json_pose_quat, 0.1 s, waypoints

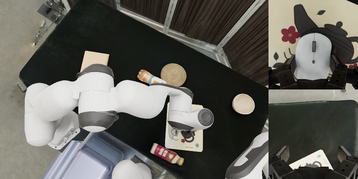R 356 -585 293, -1 0 -100, -100 -1 1, 85. L 370 -301 34, 1 2 -100, -64 -77 -2, 57. Camera 120 -135 1124, 23 16 -96, 58 -82 0
{"right": {"position": [0.356, -0.585, 0.293], "rotation": [0.004, 0.711, -0.703, -0.003], "gripper": 0.085}, "left": {"position": [0.370, -0.301, 0.034], "rotation": [0.010, -0.941, 0.339, 0.000], "gripper": 0.057}}

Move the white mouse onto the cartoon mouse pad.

{"right": {"rotation": [0.002, 0.711, -0.703, -0.002]}, "left": {"position": [0.371, -0.310, 0.024], "rotation": [0.001, -0.940, 0.340, 0.001], "gripper": 0.017}}
